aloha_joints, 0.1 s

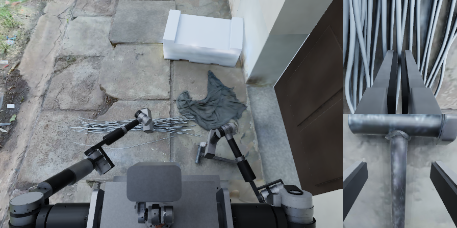R joints 117 -76 -115 -84 28 99 -52, 412 -238 119, 2 9 -100, 97 -23 0, 46. L joints -125 -101 144 -34 -23 49 -139, 636 118 24, 23 -18 -96, 97 15 21, 2. Camera -27 -42 1412, 47 2 -88, 0 -100 -2
[-2.175, -1.755, 2.509, -0.600, -0.394, 0.854, -2.422, 0.03, 2.042, -1.328, -2.016, -1.462, 0.484, 1.737, -0.909, 0.56]

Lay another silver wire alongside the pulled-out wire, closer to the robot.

[-2.175, -1.755, 2.509, -0.600, -0.394, 0.854, -2.420, 0.00, 2.045, -1.332, -2.019, -1.450, 0.476, 1.740, -0.901, 0.57]
